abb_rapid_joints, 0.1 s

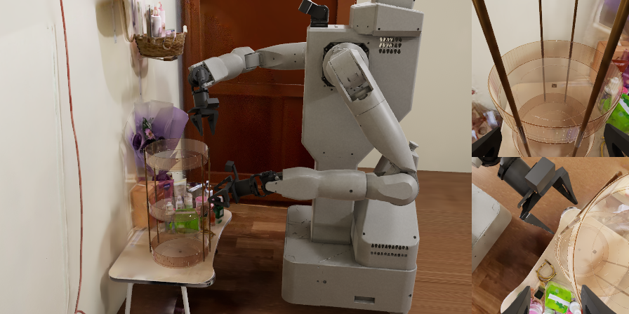R joints -83 -19 88 93 -26 -34 68, 482 186 732, -23 39 -89, 82 56 3, 44. L joints -33 8 9 -123 10 18 7, 438 295 536, 95 -7 -30, -7 -100 1, 89. Camera 145 1791 1233, 13 -93 -34, -99 -14 0
T_ROB_R: MoveAbsJ [-83.0,-19.1,88.4,93.2,-26.1,-33.9,67.7], vmax, fine, tool0;
T_ROB_R: g_MoveTo 43.7;
T_ROB_L: MoveAbsJ [-33.2,8.5,8.9,-122.6,10.1,17.9,7.0], vmax, fine, tool0;
T_ROB_L: g_MoveTo 89.0;

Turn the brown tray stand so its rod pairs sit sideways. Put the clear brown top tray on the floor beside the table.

T_ROB_R: MoveAbsJ [-86.6,-13.5,90.9,87.4,-23.4,-29.5,73.6], vmax, fine, tool0;
T_ROB_R: g_MoveTo 45.2;
T_ROB_L: g_MoveTo 88.9;
